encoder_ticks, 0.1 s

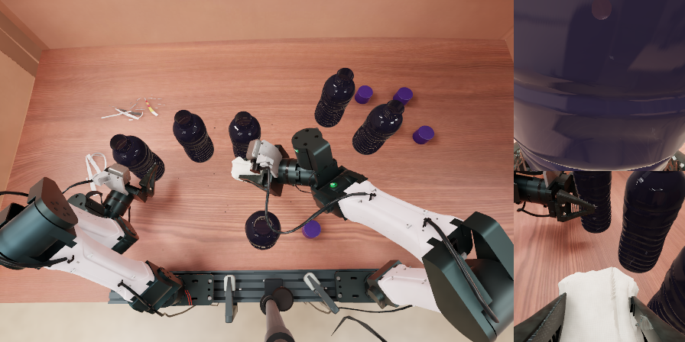R joints 36 89 40 17 -37 -19, 270 60 155, 22 88 -42, 97 -25 -3, 44. L joints 44 120 17 84 65 17, 317 346 74, 92 -37 -13, -37 -93 1, 75. Camera 58 28 787, 31 1 -95, -2 -100 -2
2456,3062,2504,2245,1632,1837,44,2548,3411,2243,3002,2787,2242,75

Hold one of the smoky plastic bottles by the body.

2416,3049,2412,2325,1610,1817,39,2548,3411,2243,3002,2787,2242,69
